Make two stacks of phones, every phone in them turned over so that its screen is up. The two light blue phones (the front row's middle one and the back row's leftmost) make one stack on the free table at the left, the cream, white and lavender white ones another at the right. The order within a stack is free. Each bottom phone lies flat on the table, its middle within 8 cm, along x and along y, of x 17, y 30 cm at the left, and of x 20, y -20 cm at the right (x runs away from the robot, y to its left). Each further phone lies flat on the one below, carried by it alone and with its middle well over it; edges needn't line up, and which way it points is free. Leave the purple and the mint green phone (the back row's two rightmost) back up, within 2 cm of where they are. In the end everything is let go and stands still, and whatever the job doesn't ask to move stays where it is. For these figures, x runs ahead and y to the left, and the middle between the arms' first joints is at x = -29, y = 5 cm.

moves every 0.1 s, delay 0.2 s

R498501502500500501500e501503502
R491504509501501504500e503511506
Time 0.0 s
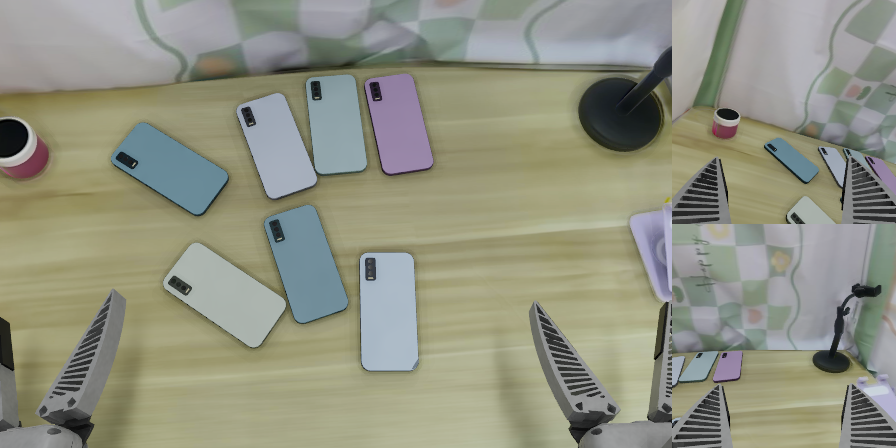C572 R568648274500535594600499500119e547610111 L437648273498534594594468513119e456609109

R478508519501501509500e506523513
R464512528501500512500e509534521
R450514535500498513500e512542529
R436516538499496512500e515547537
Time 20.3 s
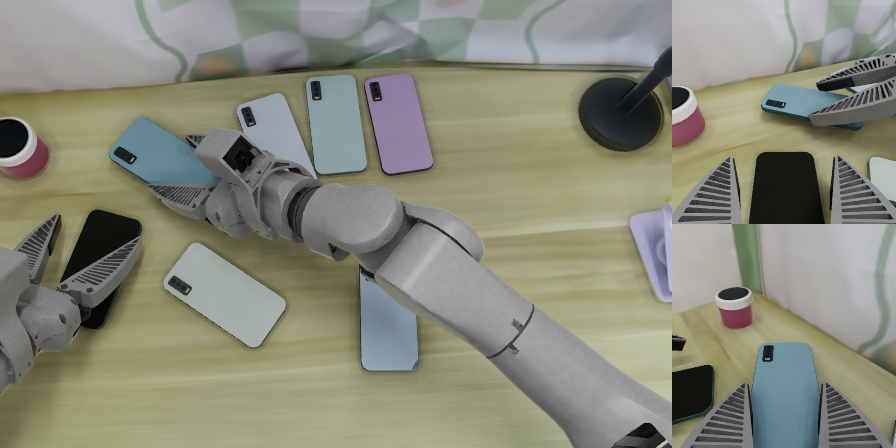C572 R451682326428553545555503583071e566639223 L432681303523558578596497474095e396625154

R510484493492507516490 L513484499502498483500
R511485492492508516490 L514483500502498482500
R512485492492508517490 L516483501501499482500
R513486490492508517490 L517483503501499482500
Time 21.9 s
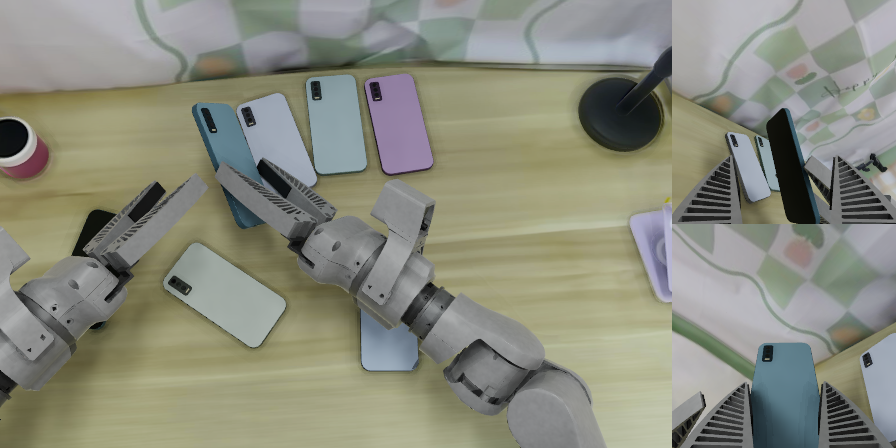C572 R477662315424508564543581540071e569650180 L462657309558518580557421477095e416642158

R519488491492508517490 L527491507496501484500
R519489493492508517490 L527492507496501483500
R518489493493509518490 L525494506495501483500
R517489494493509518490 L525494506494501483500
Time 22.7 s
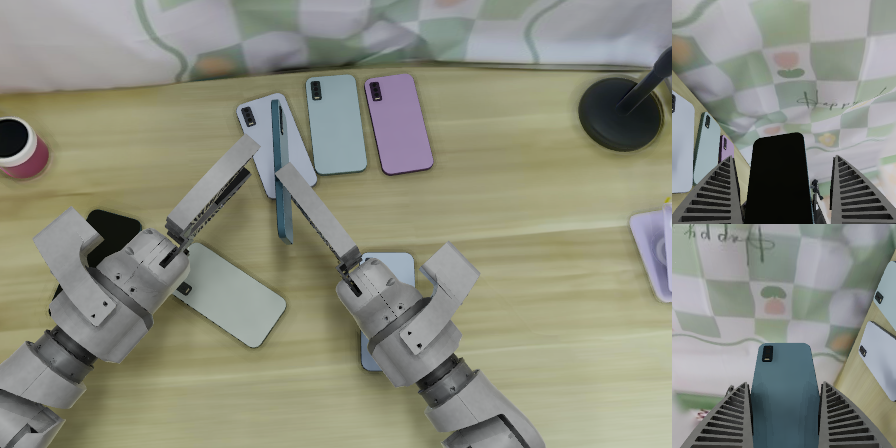C572 R491655309440493580506599514070e558648159 L481652315562500578516402488095e432649166

R509494499498503505490 L510501503498500496500
R505496500 L508500501
R503496501 L508498501
R502496502 L508498500
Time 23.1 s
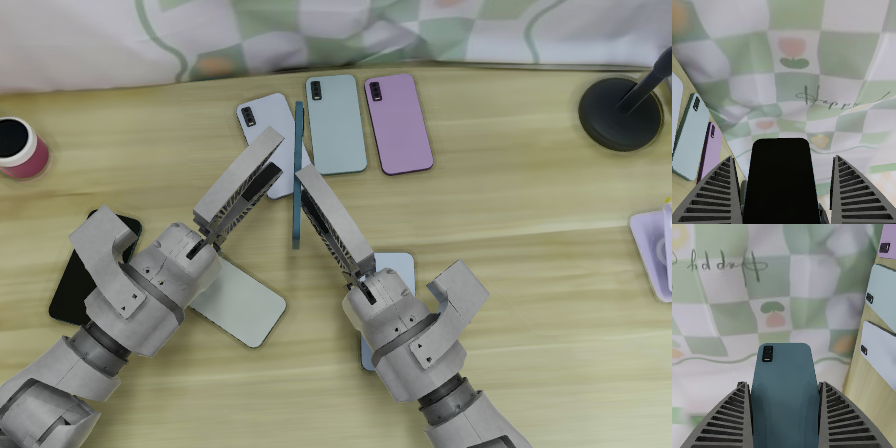C572 R494653307445491583496600508070e555646154 L488652316562497578506401492095e435649167

R502496503 L507499500
R502497503 L506499500
R502497502 L504499500
R502497502 L504499500
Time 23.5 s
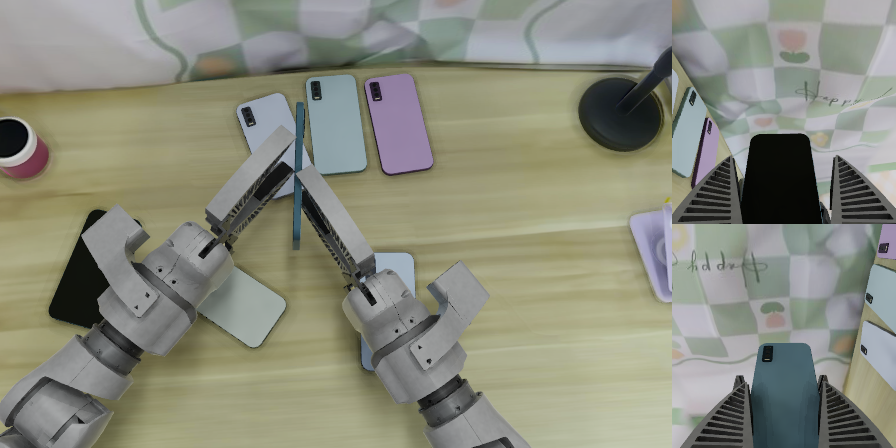C572 R494653307446491583496600508070e555646153 L491652316563497578505400492095e437650167

R502497501 L505499500
R501498501 L504498500e495499498
L502498500e494499498
hold
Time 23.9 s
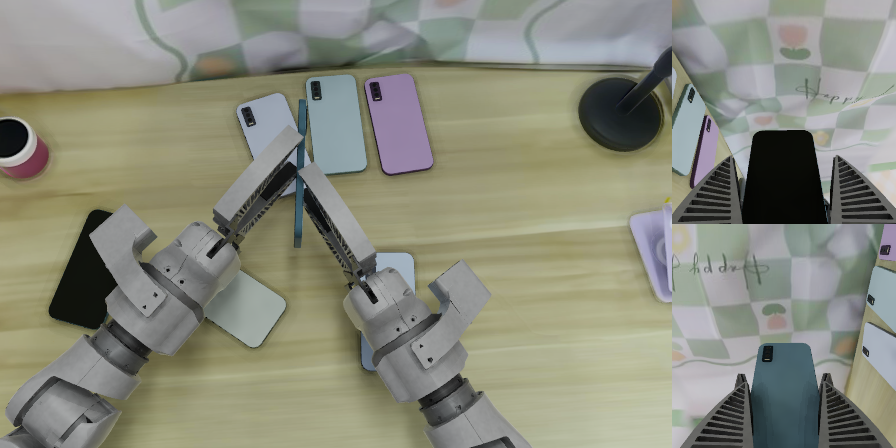C572 R495653307446491584496600508070e554646153 L493652316563496578505400492095e437650167

hold
L500498499
hold
hold
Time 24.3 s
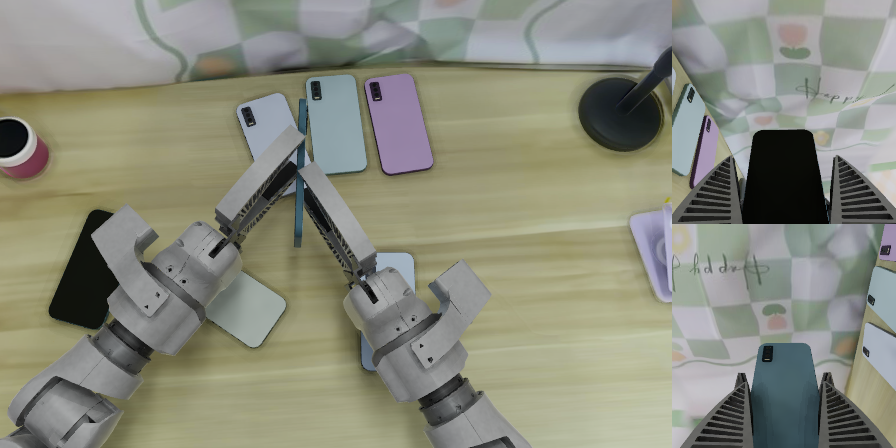C572 R495653307446491584495600508070e554646153 L493652316562496578505400491095e436649167

hold
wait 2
L502500500500500500460
L503500500500500500460
L502500500500499500476
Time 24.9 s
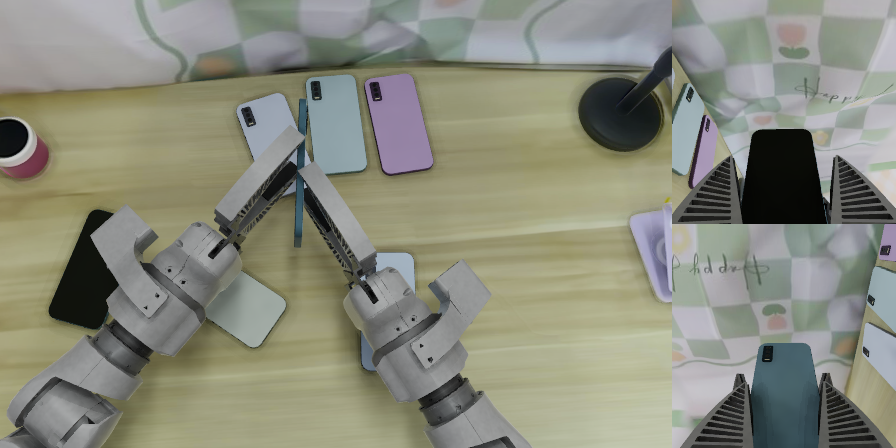C572 R495653307446491584495600508070e554646153 L493651316563496578505400491086e436649167

L502499500500500500482
L502499500500500500482
L501499500500500500482
L501499499
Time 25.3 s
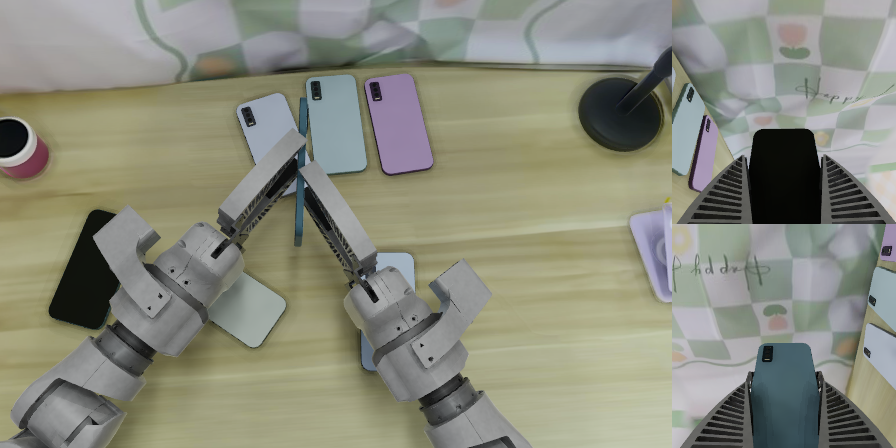C572 R495652308446490584495600508070e554646153 L493652316562497578505400492072e437649166

L501499499
hold
R500501500500500500523
R500501500500500500523
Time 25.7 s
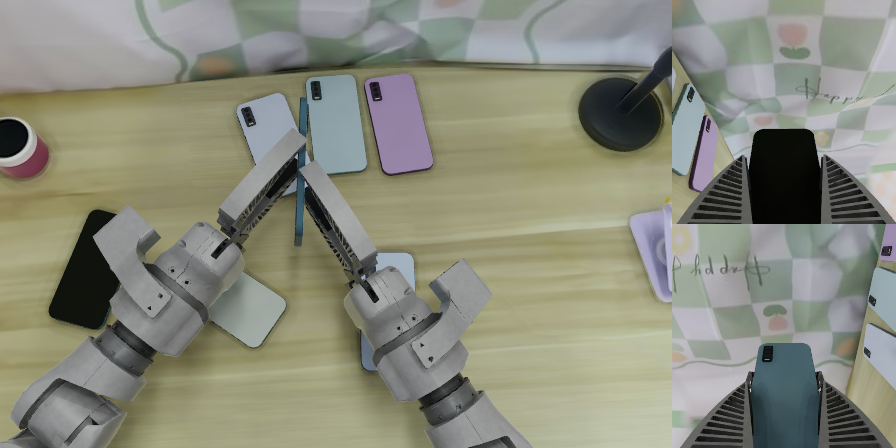C572 R495652308446490584495600508070e554646153 L493652316562497579505400492072e437649166

R500501500500500500518
R500501499
R500501500
hold
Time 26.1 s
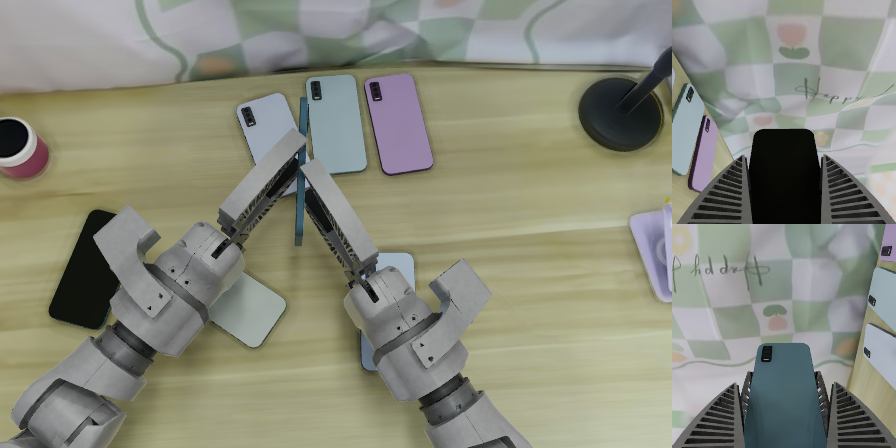C572 R495652308446490584495600508091e554646153 L493651316562497579505400492072e437649166

hold
R506500499
R513501499
R513502497501498497500 L493502499501501503490
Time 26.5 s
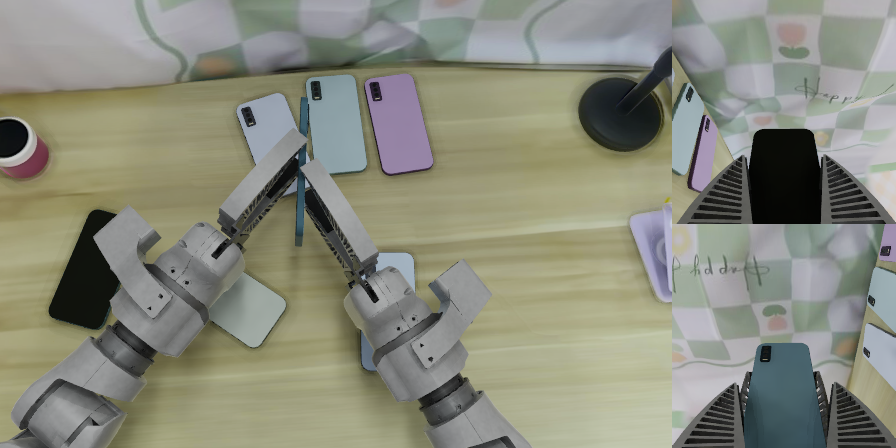C572 R496652308447490584495600509091e555646154 L493651316562497579505400492072e436649166

R508502494502496494500 L486503498502501506490
R504502493505493489500 L479506498503501513490
R501503492507491485500 L477506497504501518490
R498504492508491483500 L473507495504501520490
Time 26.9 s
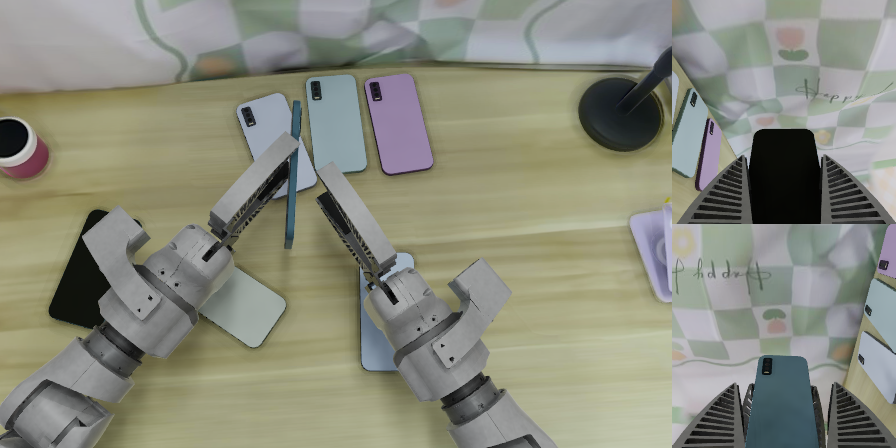C572 R500653307443492582501599511091e560647154 L490652315563499578511401490071e433649166

R496503491507491483500 L471509493504501520490
R494504490507490483500 L469512492503501520490
R492506490508490483500 L468511492503501520490
R490506489509491483500 L466512492503501521490
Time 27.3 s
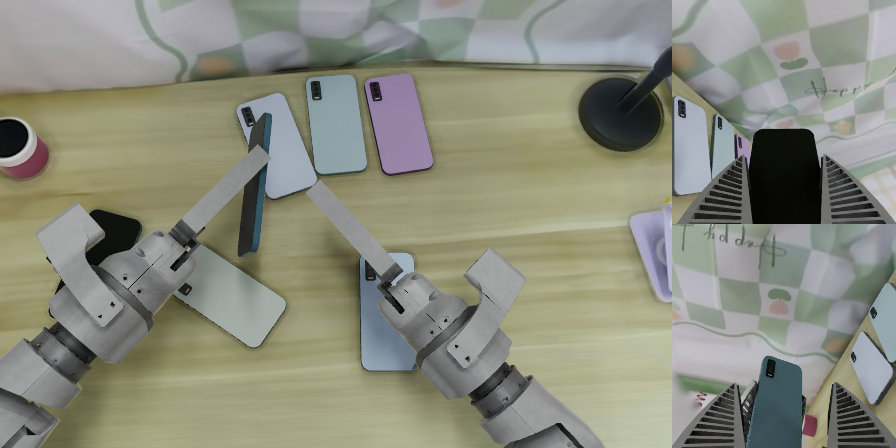C572 R499655303431499573523595523091e571647159 L478655313562513577539409484071e422645164

R488506488508491483500 L466512491503501521490
R485507486508490484500 L466513490502501520490
R485508487508491483500 L465514490502501520490
R490504492505494490500 L479509494501501512490
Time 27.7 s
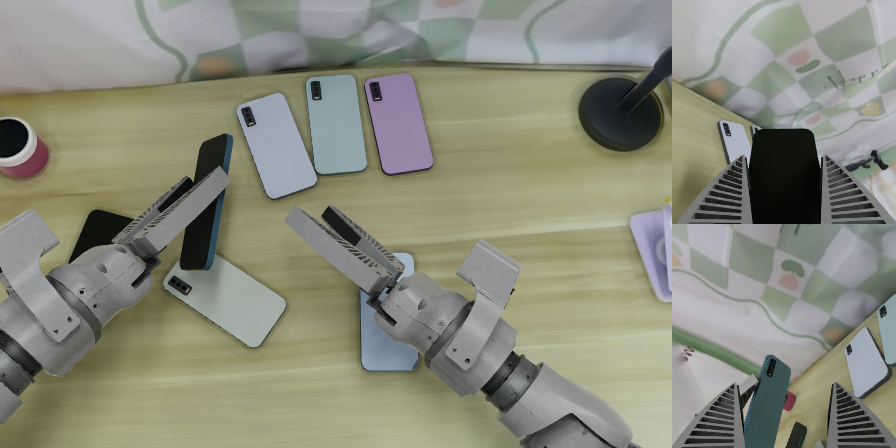C572 R495658299424507564540584537091e579646163 L464660309557527577563425480071e412641161

R489505492505494490500 L479509494501501512490
R485510489507493486500 L471511493502501517490
R482510487508492483500 L465514492503500520490
R483510487508491483500 L466513492503500520490
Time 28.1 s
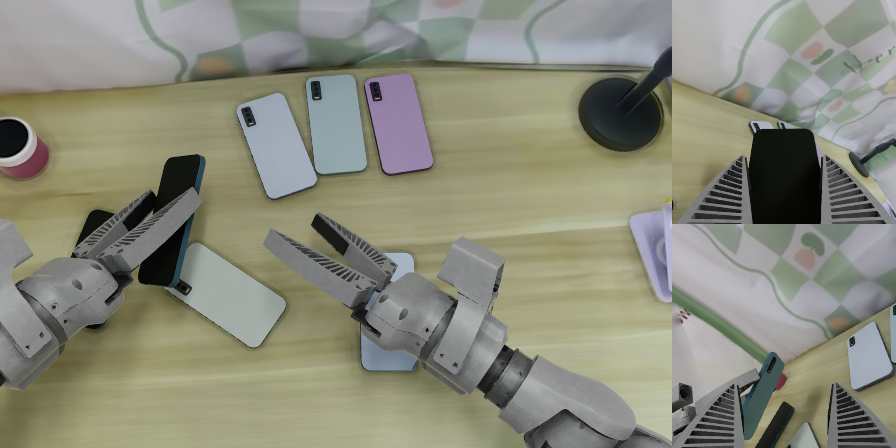C572 R490661296421514559548575546091e584646166 L456664306553536577575437478071e406636158

R483511488509491484500 L469514492502501520490
R484512489509492484500 L471514493501501520490
R484513489509492483500 L473514494501501520490
R484513490509492483500 L474514495502501520490
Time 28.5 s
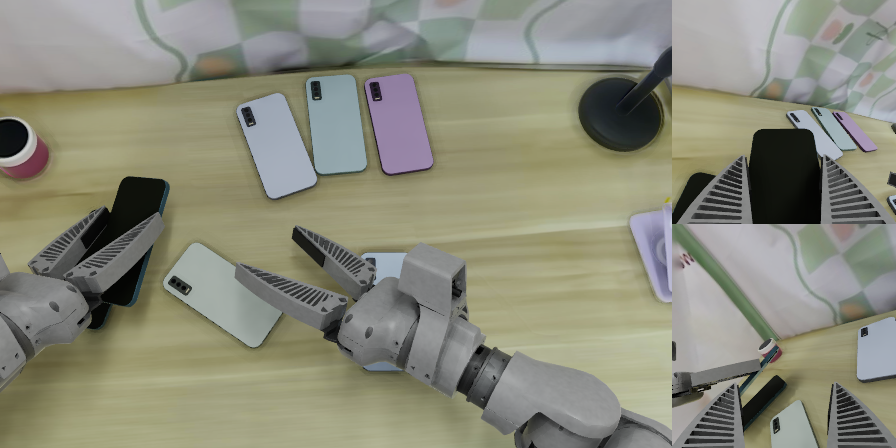C572 R482666290419527552557554562091e588645172 L442671302541549577590464476071e398628154

R486513492509492483500 L479515496502502520490
R487513493509493483500 L482516496501502520490
R488513494510493483500 L486515498501501515490
R489513495509493484500 L490513500501501510490
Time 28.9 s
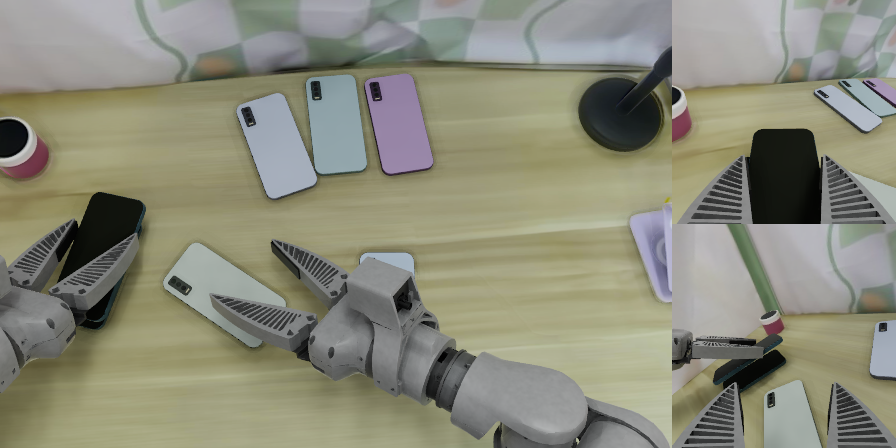C572 R476672286421540547560532573091e591644178 L434679299527559576596490473071e394622153

R495508499506496490500 L493507501501500505490
R497507501506496491500 L494506502
R497510498506496490500 L496508503
R497509499505496490500 L496508503
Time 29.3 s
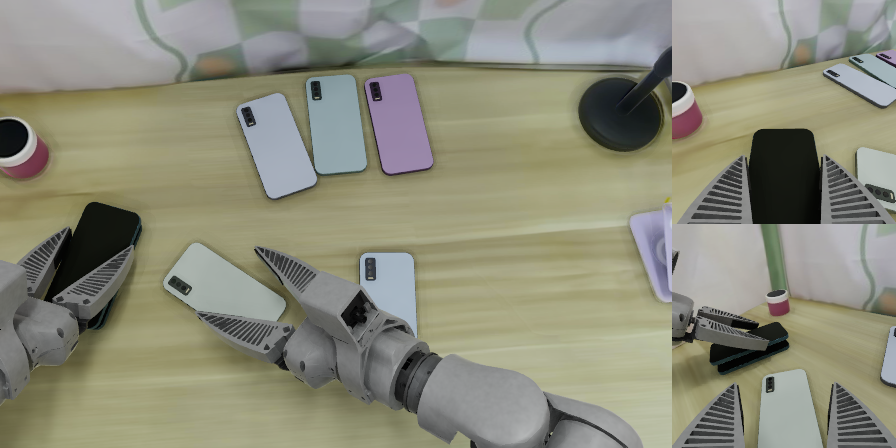C572 R473676284425547546558516579091e591644184 L432683299523561576596498472071e392620153

R499505500504498493500 L496504502
R499504502503499496500 L497502502
R498505500502499497500 L498501502
R499506500501499497500 L497500503
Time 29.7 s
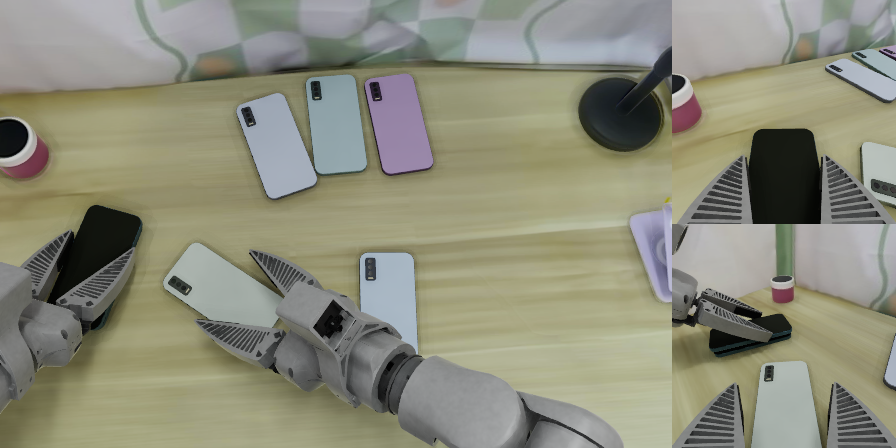C572 R471680284428553546556505583091e591644188 L432686299523561576596499472071e392620153

R500506500501499497500 L496500503
R500507500 L497500503
R499507500501499498500 L497500503
R499504500 L497499503
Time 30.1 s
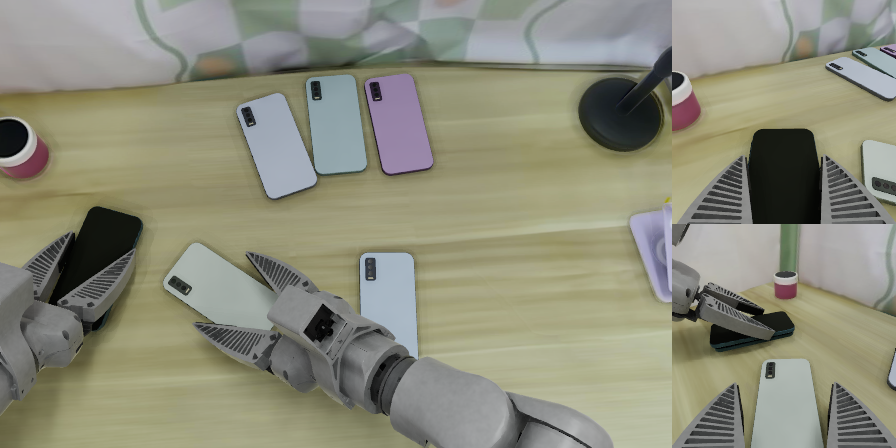C572 R471682283429555545555502584091e590644189 L432686299523561576596498472071e392620153

L497499503
L497498503
L497498503
L498498502
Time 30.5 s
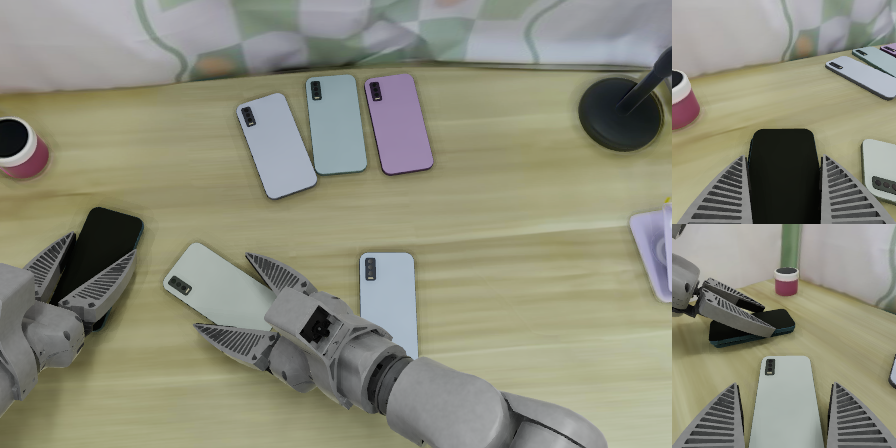C572 R470683283430555545554501584091e590644190 L432687299523561576596499472071e392621153

L498499501
L498499501
hold
hold
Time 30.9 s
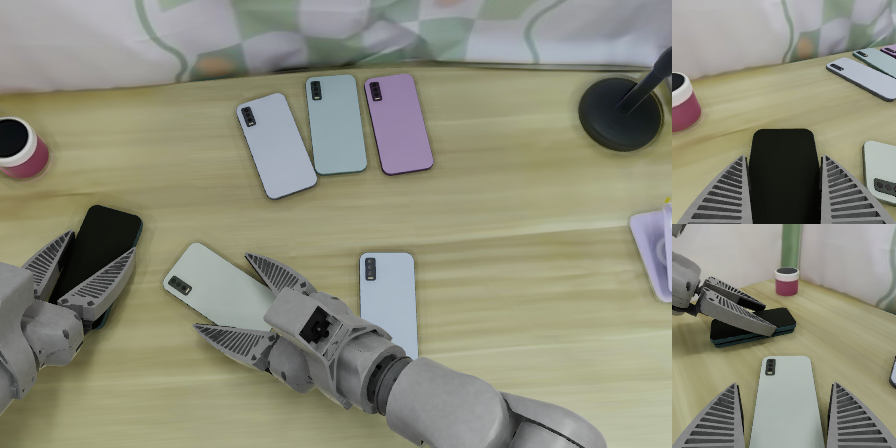C572 R470683283430555545554501584091e590644190 L431686299523560577596499473071e392620153

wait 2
R501503500
R501505500
R502506499
R501506498
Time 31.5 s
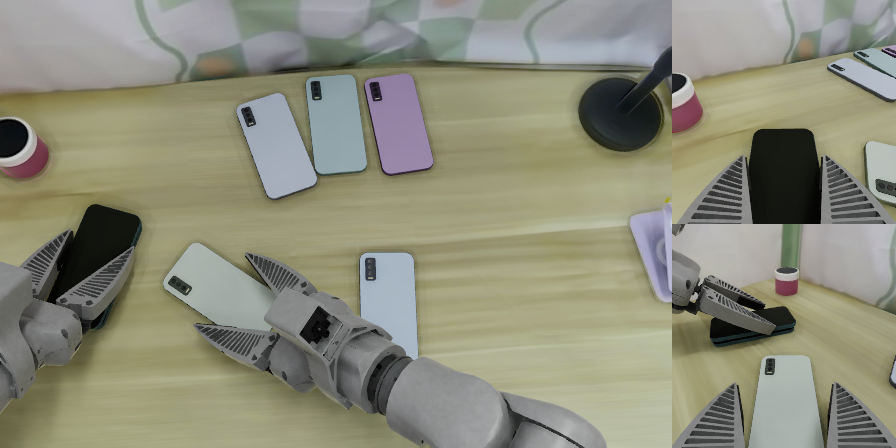C572 R470683284430555545554500584091e591644190 L431686299522560577596499473071e392620153

R501507498
R501508498
R501508498
R500507497
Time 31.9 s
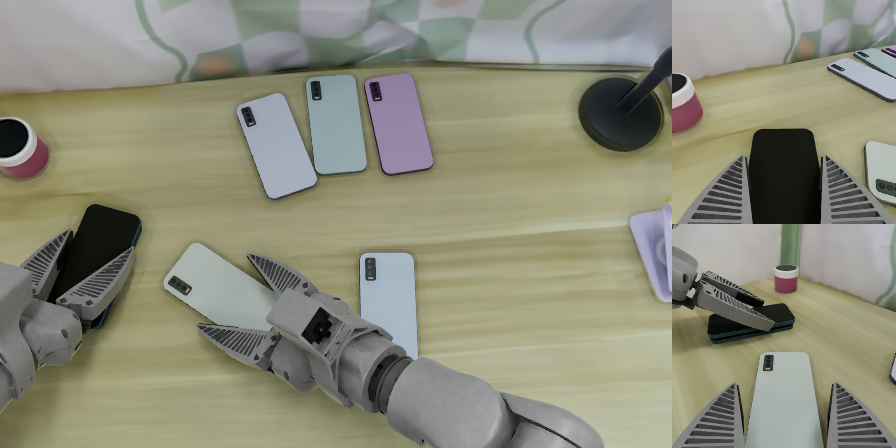C572 R471685284430555545554500584091e591644189 L431686299522560577596499473071e392620153

R500507498
R500507498
R501506498
R500505498
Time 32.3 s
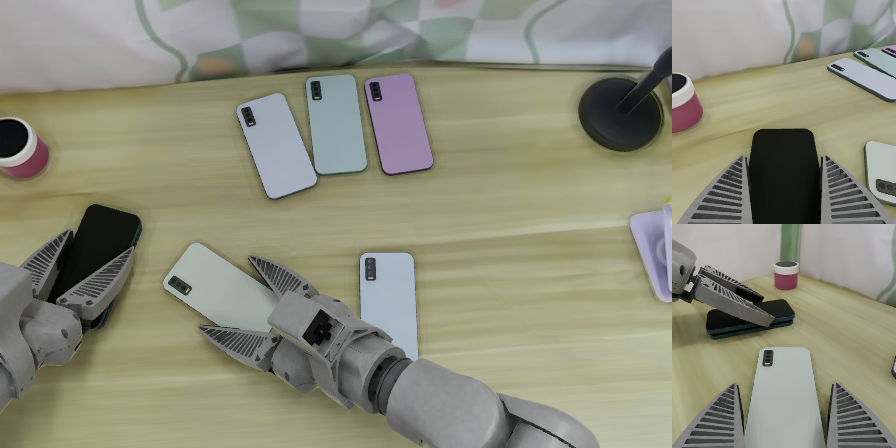C572 R471687284430555545554500584091e591644189 L431686299522560577596499473071e392620153

R500505498
R500505498
R500504498
R500504498
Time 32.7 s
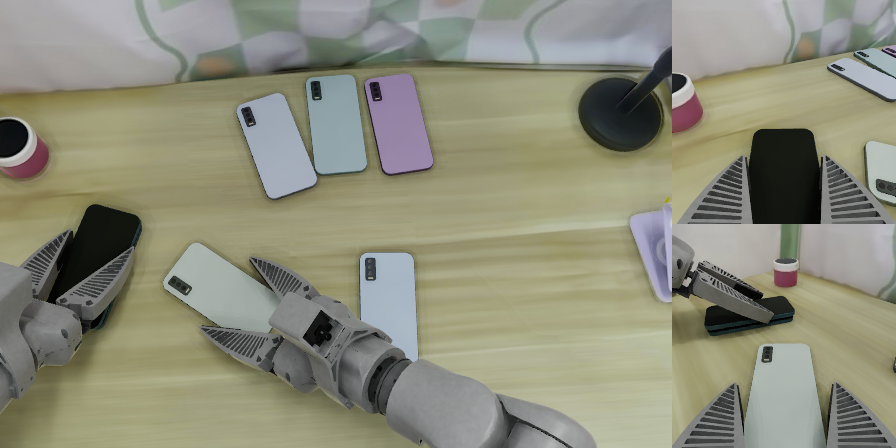C572 R471689284430555545554500584091e591644188 L431686299522560577596499473071e392620153

R500505498
R500505498
R500500500
R500500500500500500500
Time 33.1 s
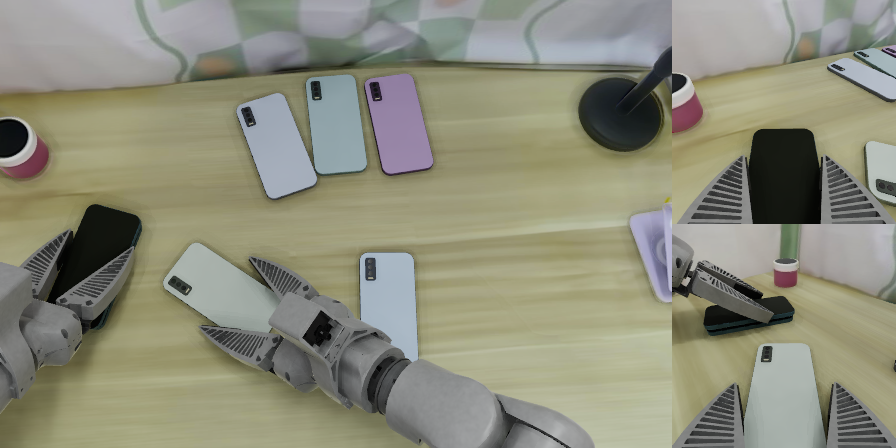C572 R471689284429554546554500584091e591644188 L431686299522560577596499473071e392620153

R500500499
hold
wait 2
R500500499500500500463 L500500500500500500526
R501499499500500500463 L500500500500500500526
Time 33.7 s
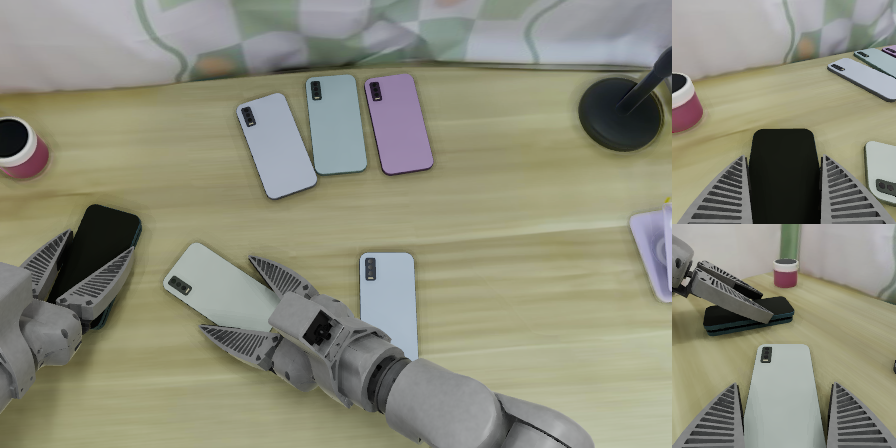C572 R471689284430554546554500584091e591644188 L431686299522560577596499473071e392620153

R501500498500500500480 L500500500500500500520
R500500499500500500483
R500500500500500500483
R501500501500500500484
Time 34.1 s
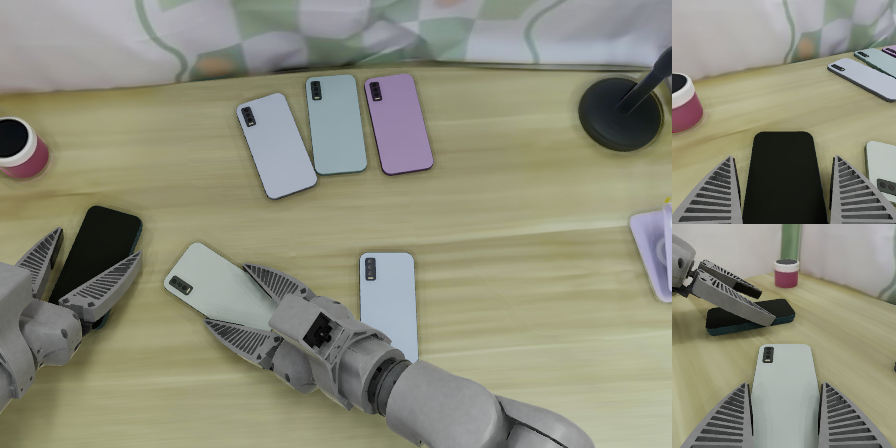C572 R471689284429554546554500584071e592644188 L431686299522560577596499473094e392620153

R501492501 L501492500
R500484501 L501485500
R500479501498502504490 L503482498500500497500
R502477503497504507490 L503483498500500493500
R503480502495506512490 L507485497499499488500
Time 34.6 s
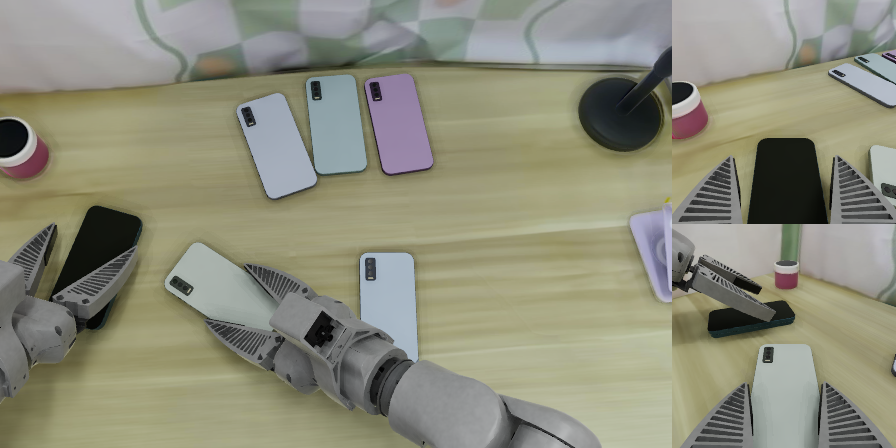C572 R472685284429554546555501583071e592644187 L430681300522559578596499473094e392620152

R502481501493508516490 L509486497499498484500
R504484501492509517490 L511486499500498483500
R505486501491509517490 L513486501500498483500
R507486502492509517490 L516485502499499483500
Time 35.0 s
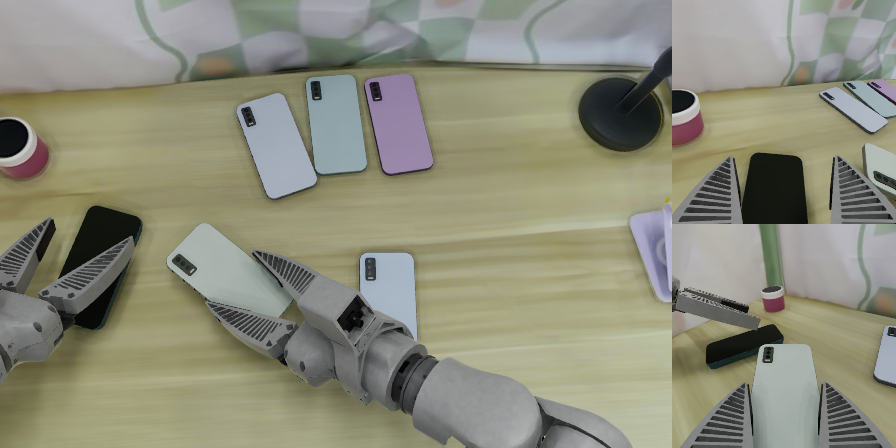C572 R474678286426546549561516578071e592644182 L432675299530555578595483475094e394622150

R508486503492509517490 L518486502499499483500
R509487504492509518490 L521486503499499483500
R510487505492509518490 L523486504499500482500
R512487506492509517490 L524486504499500483500
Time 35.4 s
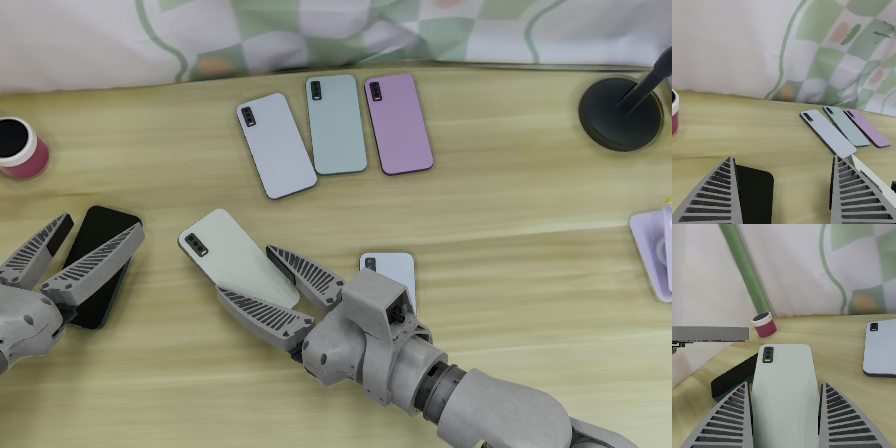C572 R478671288423533555564541565071e589644171 L440668301542545579588459477094e399627150

R513487506492509517490 L525487504498500483500
R513488507492510518490 L529488504498500483500
R514489507492510518490 L530488505498500483500
R514489508493510517490 L532488505497501483500
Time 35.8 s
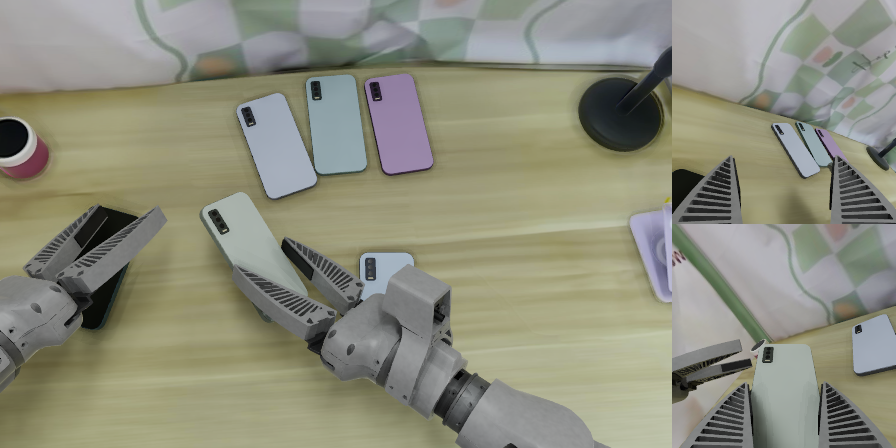C572 R484667291424521561559562552070e585644162 L449662303551535579576439478094e404632153

R515489509493510517490 L532489505497501483500
R515489509493509518490 L533489505497501483500
R516489509493509518490 L534490505497501483500
R516490509493510517490 L534490505497501483500
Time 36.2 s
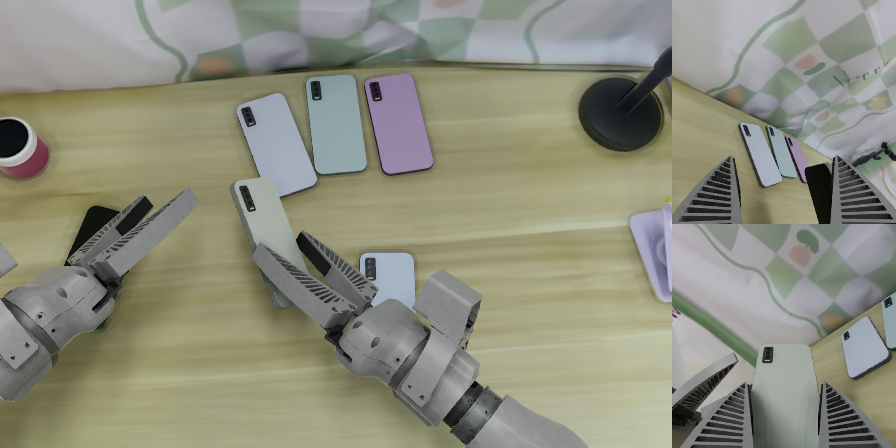C572 R489662294428511569548580537070e579644155 L461658305558525577559422481094e411638157

R516490509493510518490 L535491505496501483500
R516491509493510518490 L535492505496502483500
R516492509493510517490 L535492505496502483500
R515491508493510518490 L534493504495501483500
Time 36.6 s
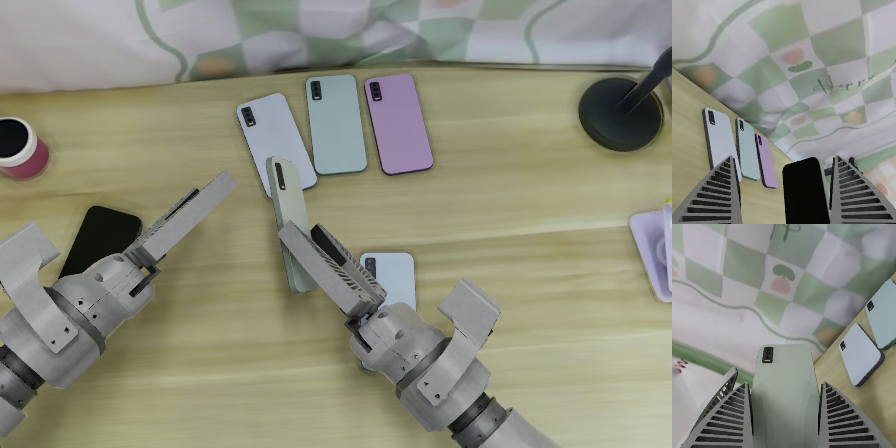C572 R495659297436502577531592523070e571644150 L474655308563515576540410484094e419643161

R515491508493510518490 L534494503495501483500
R515492508493510518490 L533495503495501483500e517507507
R514493507493509517490 L530495504495501484500e516506507
R509497504495506510490 L516497504497500490500
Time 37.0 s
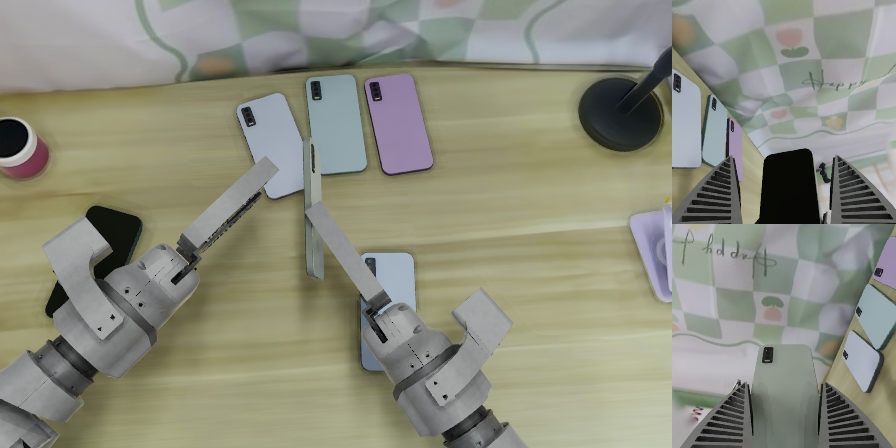C572 R499656299445497583513598513070e564643146 L486654309567506574520403490094e426647163

R506497503497504506490 L515497503498500493500
R506494504498503506490 L518497502498501494500
R506493504498503506490 L518497501499501495500
R504495503499502504490 L510497501500500497500
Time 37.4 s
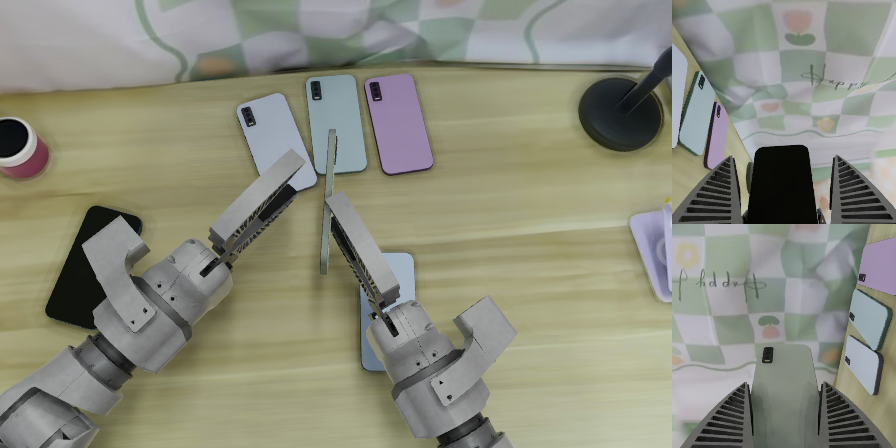C572 R503655301452495587500600506070e558642143 L493654310567501574508400495094e430648165

R503496502 L508498501
R503497502 L509499499
R503498502 L510499499
R502498502 L508498499
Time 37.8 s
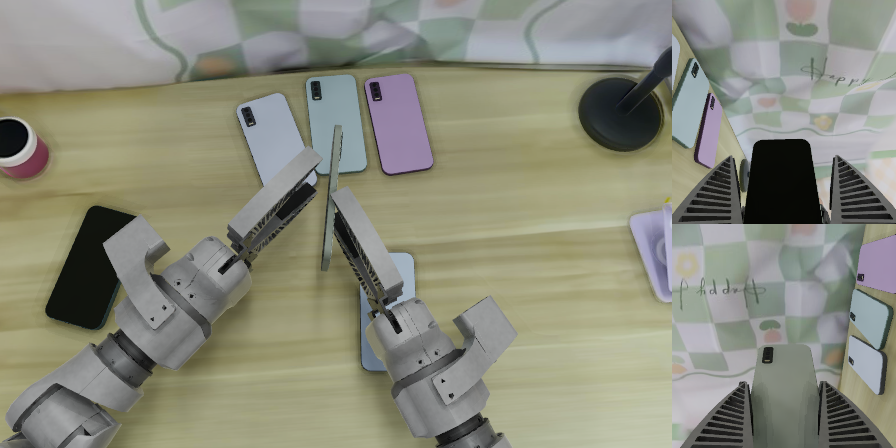C572 R503654301453495588497600504070e557642143 L498653310568499574504400495094e433649166

R502498501 L507497499
R502498501 L506497499
R501499501 L506498499
L506498499
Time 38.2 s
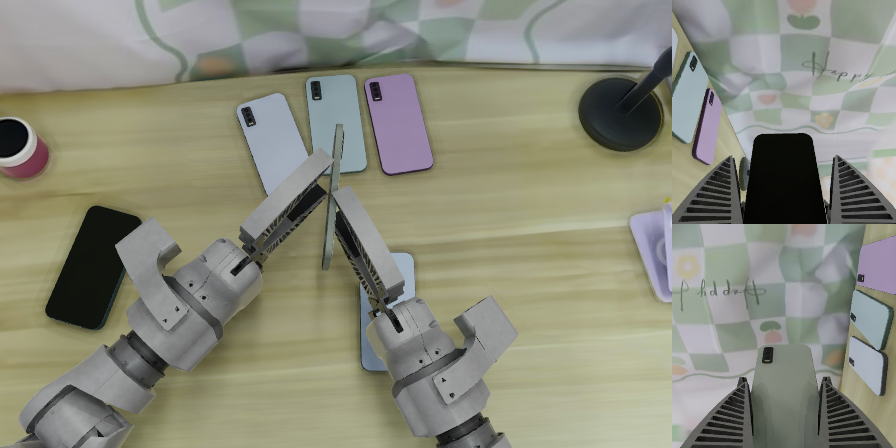C572 R504654301453495588496600504070e557642143 L501653310568499574504400496094e435649165

L505497499
L503497500
L502498500
L502498500
